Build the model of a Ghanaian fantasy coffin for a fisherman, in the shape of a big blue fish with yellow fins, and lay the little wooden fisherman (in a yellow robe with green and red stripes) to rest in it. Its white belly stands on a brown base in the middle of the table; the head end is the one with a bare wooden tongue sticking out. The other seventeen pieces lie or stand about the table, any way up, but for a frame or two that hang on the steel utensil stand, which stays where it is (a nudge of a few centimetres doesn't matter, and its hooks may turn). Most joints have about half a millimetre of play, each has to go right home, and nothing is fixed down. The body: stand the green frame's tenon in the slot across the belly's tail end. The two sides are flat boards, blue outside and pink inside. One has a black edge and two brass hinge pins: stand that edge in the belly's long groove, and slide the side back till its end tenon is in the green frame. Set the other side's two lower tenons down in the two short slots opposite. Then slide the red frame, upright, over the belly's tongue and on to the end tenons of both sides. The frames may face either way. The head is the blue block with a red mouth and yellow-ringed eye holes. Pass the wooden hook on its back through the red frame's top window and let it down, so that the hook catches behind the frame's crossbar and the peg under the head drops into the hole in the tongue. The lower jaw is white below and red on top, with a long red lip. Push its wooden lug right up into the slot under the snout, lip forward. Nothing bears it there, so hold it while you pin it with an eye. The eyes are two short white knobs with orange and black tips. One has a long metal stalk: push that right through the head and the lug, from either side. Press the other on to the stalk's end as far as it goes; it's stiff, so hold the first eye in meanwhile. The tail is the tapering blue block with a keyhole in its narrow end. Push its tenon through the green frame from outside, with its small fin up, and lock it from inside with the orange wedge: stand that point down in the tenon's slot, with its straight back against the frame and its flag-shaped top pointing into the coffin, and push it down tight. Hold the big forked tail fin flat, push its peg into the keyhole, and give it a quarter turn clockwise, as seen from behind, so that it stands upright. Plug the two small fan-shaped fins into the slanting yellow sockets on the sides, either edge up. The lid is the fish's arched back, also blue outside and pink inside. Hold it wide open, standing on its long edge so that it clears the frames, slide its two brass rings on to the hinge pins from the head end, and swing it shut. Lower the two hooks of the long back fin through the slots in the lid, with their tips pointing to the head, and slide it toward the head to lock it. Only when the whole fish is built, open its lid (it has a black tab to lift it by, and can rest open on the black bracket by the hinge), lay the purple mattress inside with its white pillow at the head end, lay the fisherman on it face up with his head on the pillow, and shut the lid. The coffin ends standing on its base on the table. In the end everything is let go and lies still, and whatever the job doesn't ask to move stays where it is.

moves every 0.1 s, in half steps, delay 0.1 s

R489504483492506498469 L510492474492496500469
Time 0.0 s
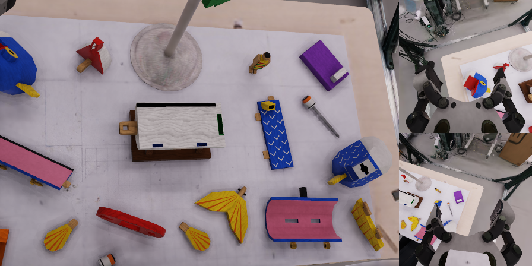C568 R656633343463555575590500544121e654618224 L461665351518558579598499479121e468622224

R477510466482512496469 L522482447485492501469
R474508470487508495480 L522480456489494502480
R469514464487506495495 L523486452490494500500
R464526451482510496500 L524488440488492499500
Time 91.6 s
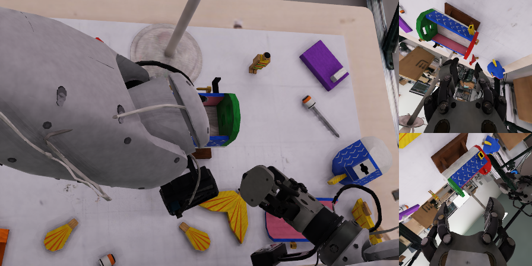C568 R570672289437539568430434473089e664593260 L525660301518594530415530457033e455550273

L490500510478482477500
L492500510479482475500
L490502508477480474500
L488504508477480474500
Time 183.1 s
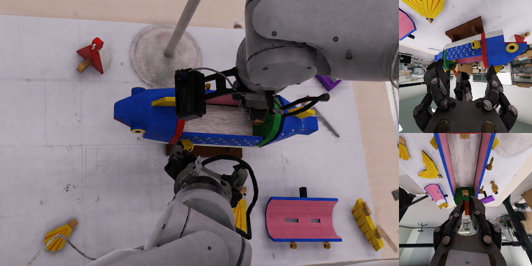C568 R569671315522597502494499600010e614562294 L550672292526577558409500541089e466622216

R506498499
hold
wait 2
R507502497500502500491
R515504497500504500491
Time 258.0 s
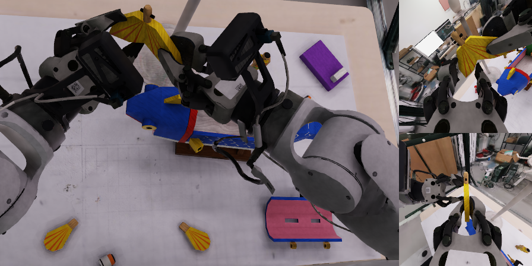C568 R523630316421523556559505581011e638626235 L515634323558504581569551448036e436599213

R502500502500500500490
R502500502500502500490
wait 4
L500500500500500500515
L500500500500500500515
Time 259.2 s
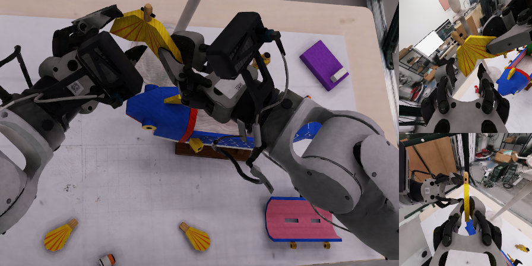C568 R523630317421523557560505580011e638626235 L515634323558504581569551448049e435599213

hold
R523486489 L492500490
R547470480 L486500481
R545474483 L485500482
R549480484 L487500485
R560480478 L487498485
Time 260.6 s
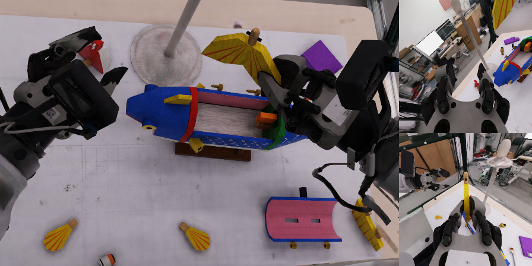C568 R552620308421523557560505580011e664611222 L509634315558504581569551448049e431592208

R573506483 L496516464500502502527
R548508488 L497512475500502502508
R548512488504500493490 L502520462499502504500
R561510485506502491490 L504530446501504506500
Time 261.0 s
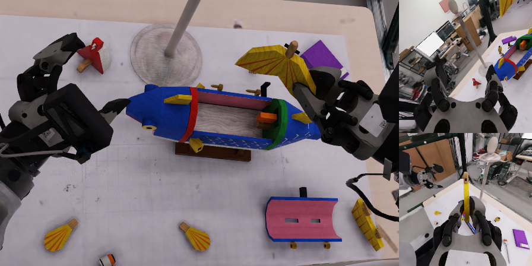C568 R564620306421522558560504580011e674597217 L508636309559503581568552448089e430590205

R569516483505504487490 L508538434499506504500
R563520483506506481490 L514538438499504504500
R559524482509506477490 L518542438499504506500
R557522482511506478490 L520542437499504506500
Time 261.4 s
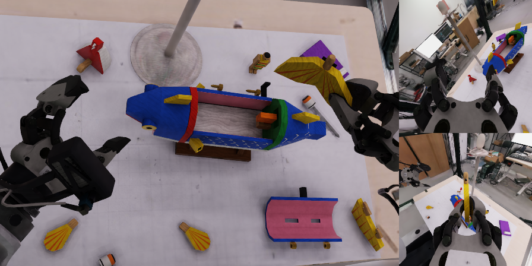C568 R576621304426525562563495577011e681582215 L510641299561504579565555447089e429589203

R536516487505504489490 L513528462
R537516492505506489490 L520528464497504503500
R549518492510508482490 L530532457501506506500
R559522491511510480490 L536542447498506508500
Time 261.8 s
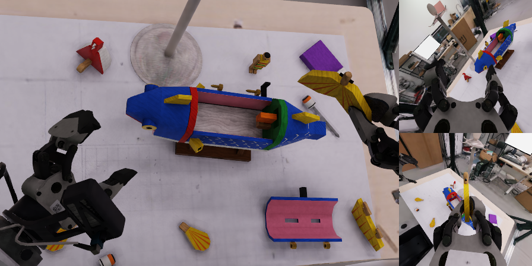C568 R587625302432530567564480574011e681577206 L515648288564506577560558445089e431590200

R538514494504508491490 L521528468
R536516496506508491490 L528526473497502505500
R548522496512508484490 L542534468498504508500
R559530494511510480490 L552538460496506507500
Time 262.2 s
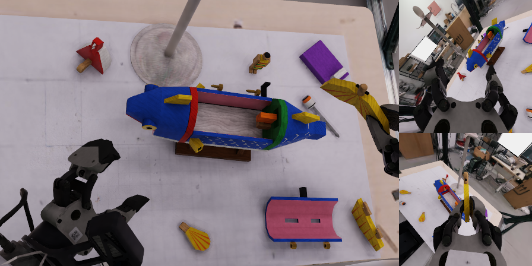C568 R596628301439532572565468569011e679576198 L521654281566510575556561443089e433593198

R538518496507506487490 L529524478497504503500
R533520497506506489490 L536522485497504505500
R546526498510508482490 L551530485496506509500
R554534496511510480490 L564532479496508507500
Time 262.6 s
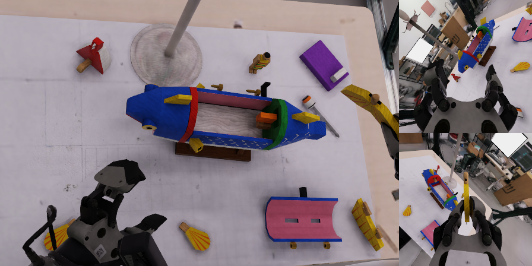C568 R603632301445532577564457564011e678574193 L528659277567514573551562441089e436597198

R532522495506506489490 L537520490499506506500
R529526496506506489490 L542520497497506505500
R537530498510508484490 L555526500494508509500
R546538496511510480490 L570526499494510511500
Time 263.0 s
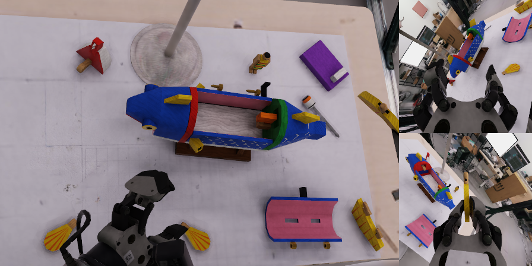C568 R611637300453533582561446557011e677573191 L538664274570519569545563437089e440603198

R527524498506506489490 L540514503497506505500
R525528499506506489490 L541512509497506505500
R534532501512508482490 L554522514494508511500
R539542500511508480490 L569518519492510510500
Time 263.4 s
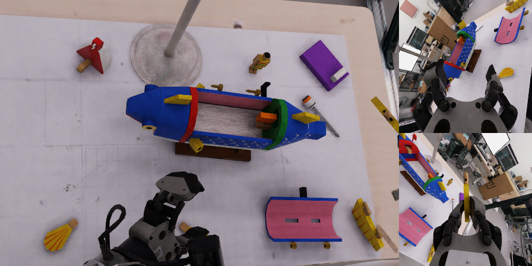C568 R619643300462531587557433548011e676575191 L550669275572528563536563431089e446609201

R522526501506504489490 L542510513495506505500
R520526502506506489490 L538506521497506505500
R526534504512508482490 L551516528491510512500
R530546503511508480490 L566510537491512512500
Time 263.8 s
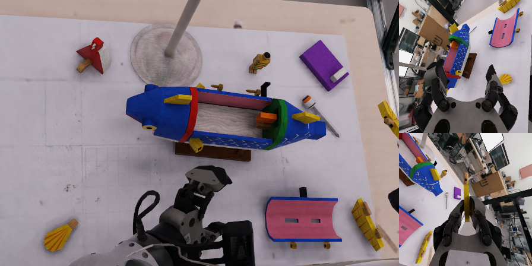C568 R625649300470529591551424541011e675579191 L561673278574536557528561426089e452614206

R518528502506504489490 L540504525497506505500
R516526503508506490490 L534504530495506505500
R519536506512508482490 L543512538489510512500
R523550505511510480490 L555500555491512512500
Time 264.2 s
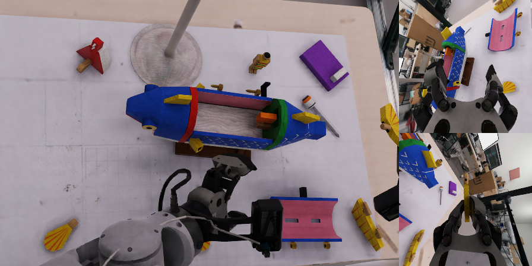C568 R630656301477525594543416533011e674585192 L570675283575544549519558420089e459618214

R513528505506506489490 L533498536497506505500
R511536506509508488490 L526498541497506505500
R516550512517510477490 L532506548490510510500
R513548507512510484490 L530494548494508507500
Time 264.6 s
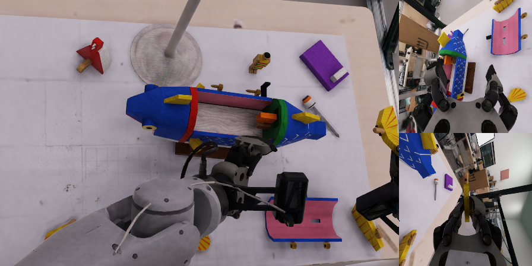C568 R633664302485520597533409524011e668594191 L578676291575552541509553416089e466621223

R506550511512510484490 L520494541497504505500
R503560515518512475490e420584499 L516502538494506509500
R500548510510510484490e431564495 L512498531497504505500
R495546511509512488490 L510494531499502504500
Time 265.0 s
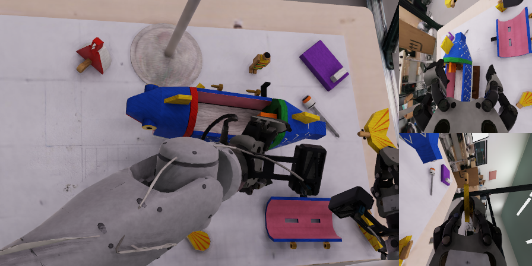C568 R635674304493512599519403513011e657608191 L583675299574557535503550414089e472621232

R493544515514510483490 L509500526495504505500
R489550514512510484490 L512496529497504503500
R487540513509508488490 L504498521
R487532512506506489490e441536518 L501500506
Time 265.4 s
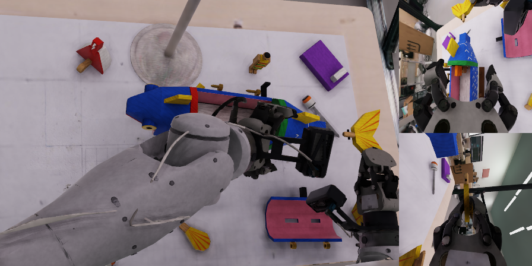C568 R634683306501504600508400504011e645618194 L585675303574559533499549413089e476620237

R488524510506504493490e448528515
R494520507505506495490
R494514507503504495490
R490508506
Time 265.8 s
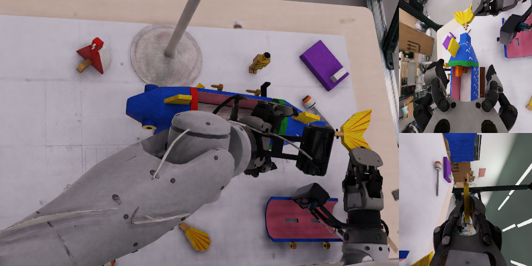C568 R632687307503500600502400500011e637623197 L585675304574559533499549413089e476620238

R487500503
R485498503
R485500503
R489500502
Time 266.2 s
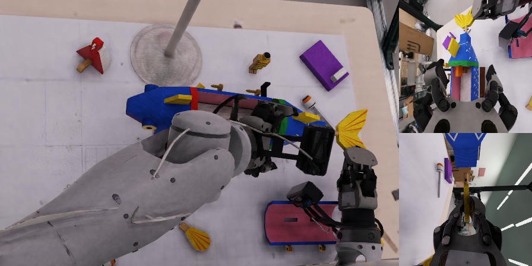C568 R630688308504500600501400500011e634624198 L585675304574559532499549413089e476620238

R494498501
hold
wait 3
R496502501
R492502500502500502490
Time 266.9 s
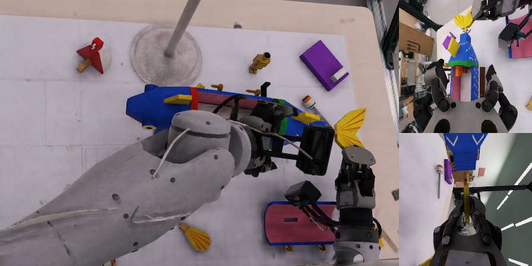C568 R629688308504500600501400500011e633624198 L585675304574559532499549413089e476620238

R494502501
hold
R491502502
R485502501
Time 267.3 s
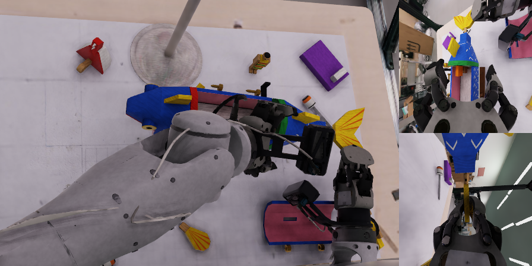C568 R628688308504499600502400499011e633625199 L585675304574559532499549413089e476620238

R480502500
R477502501
R479502502
R481502502
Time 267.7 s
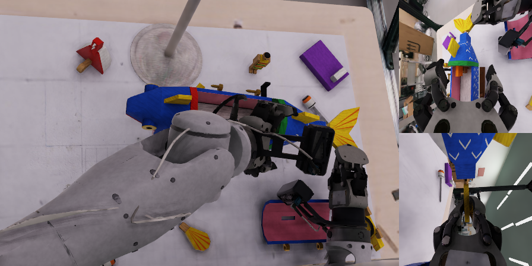C568 R624688308505499600502400499011e631625198 L585675304574559532499549413089e476620238

R485502501
R485502501
R484502500
R484502500
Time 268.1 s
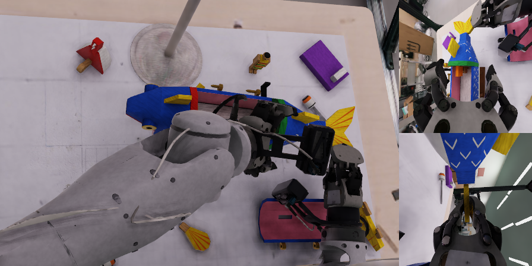C568 R622688308505499600502400499011e630626198 L585675304574559532499549413089e476620238

R487502501
R494502501e509500504
R494502501e509498504
R494502501
